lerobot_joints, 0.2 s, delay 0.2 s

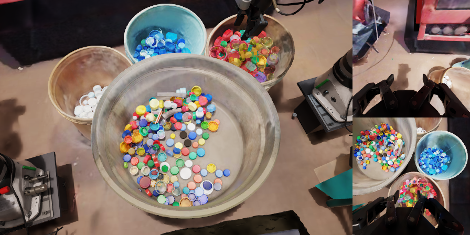R joints 46 -28 18 -147 16 129 -33, 173 -227 511, 2 19 -98, 100 -6 1, 60. L joints 9 -64 3 -164 -1 128 10, 348 691 596, 48 3 -88, 2 -100 -3, 89. Camera -312 135 1101, 40 -12 -91, -29 -96 0
{"right_j1.pos": 45.7, "right_j2.pos": -28.1, "right_j3.pos": 18.5, "right_j4.pos": -146.9, "right_j5.pos": 15.8, "right_j6.pos": 128.8, "right_j7.pos": -33.4, "right_grip.pos": 67, "left_j1.pos": 8.9, "left_j2.pos": -63.9, "left_j3.pos": 2.7, "left_j4.pos": -163.9, "left_j5.pos": -1.0, "left_j6.pos": 128.1, "left_j7.pos": 9.8, "left_grip.pos": 99}

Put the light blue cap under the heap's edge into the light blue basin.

{"right_j1.pos": 45.6, "right_j2.pos": -22.4, "right_j3.pos": 26.1, "right_j4.pos": -141.6, "right_j5.pos": 14.3, "right_j6.pos": 131.5, "right_j7.pos": -18.1, "right_grip.pos": 67, "left_j1.pos": 8.9, "left_j2.pos": -63.9, "left_j3.pos": 2.7, "left_j4.pos": -163.9, "left_j5.pos": -1.0, "left_j6.pos": 128.1, "left_j7.pos": 9.8, "left_grip.pos": 100}
